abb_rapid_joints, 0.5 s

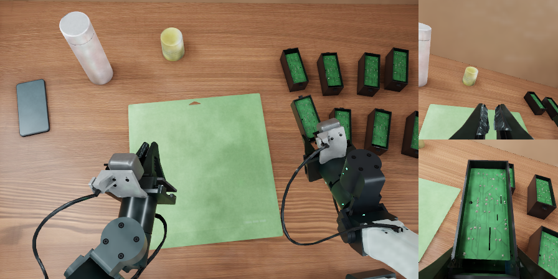R joints 9 77 12 38 -4 -13, 331 -191 95, 88 20 -43, 28 -95 14, 40. L joints -42 30 13 12 -34 -23, 254 145 252, 99 -13 -8, -10 -95 31, 4. Camera 45 49 863, 35 -1 -94, -2 -100 1
T_ROB_R: MoveAbsJ [8.7,76.7,12.3,38.0,-3.6,-12.7], vmax, fine, tool0;
T_ROB_R: g_MoveTo 40.0;
T_ROB_L: MoveAbsJ [-42.2,30.3,13.2,11.7,-33.7,-22.7], vmax, fine, tool0;
T_ROB_L: g_MoveTo 3.7;

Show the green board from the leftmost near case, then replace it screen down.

T_ROB_R: MoveAbsJ [7.3,76.3,15.0,51.9,-13.5,-29.4], vmax, fine, tool0;
T_ROB_R: g_MoveTo 29.4;
T_ROB_L: MoveAbsJ [-52.5,47.4,22.5,21.5,-43.7,-39.3], vmax, fine, tool0;
T_ROB_L: g_MoveTo 3.3;
